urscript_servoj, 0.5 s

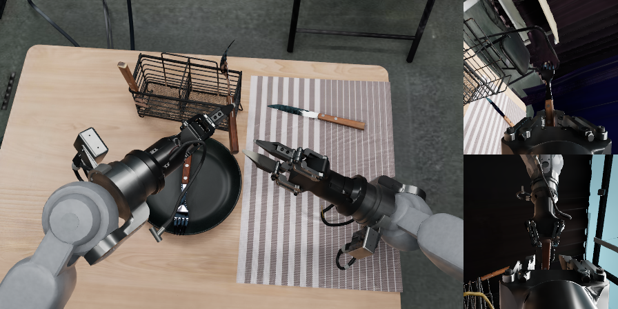R joints -6 51 -72 71 -39 30 67, 492 25 241, 22 89 39, 1 -40 92, 39. L joints 54 -56 -15 -118 -115 19 -32, 549 72 259, 76 -59 -28, 2 -41 91, 14. Camera 109 33 1030, 42 3 -90, 8 -100 0
servoj([-0.0990, 0.8932, -1.2503, 1.2371, -0.6862, 0.5169, 1.1684]) # right
rq_move(141) # right
servoj([0.9457, -0.9766, -0.2556, -2.0515, -2.0091, 0.3331, -0.5631]) # left
rq_move(216) # left

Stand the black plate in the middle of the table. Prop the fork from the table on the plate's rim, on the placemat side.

servoj([-0.0864, 0.9142, -1.2497, 1.2419, -0.6631, 0.5073, 1.1433]) # right
servoj([0.9454, -0.9776, -0.2555, -2.0504, -2.0084, 0.3343, -0.5624]) # left
rq_move(255) # left
